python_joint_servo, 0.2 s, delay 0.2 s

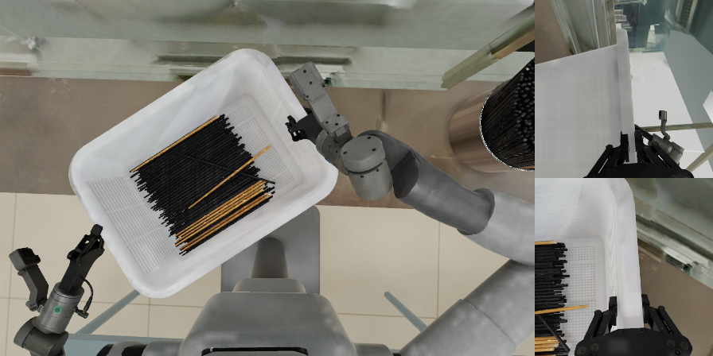R joints 90 49 -83 -116 135 47 -55, 451 -59 180, 49 33 -81, 55 -83 0, 29. L joints 78 14 -59 -125 -130 57 -28, 207 358 194, 90 -43 0, 0 0 100, 8. Camera 295 -6 837, 3 2 -100, 1 -100 -2
right.servo_j([1.570, 0.860, -1.454, -2.027, 2.361, 0.820, -0.955])
right.gripper.move(0.029)
left.servo_j([1.367, 0.250, -1.033, -2.182, -2.275, 0.991, -0.496])
left.gripper.move(0.008)

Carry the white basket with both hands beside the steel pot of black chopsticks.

right.servo_j([1.568, 0.935, -1.454, -2.076, 2.375, 0.812, -0.968])
right.gripper.move(0.000)
left.servo_j([1.356, 0.288, -1.009, -2.196, -2.280, 0.973, -0.474])
left.gripper.move(0.000)
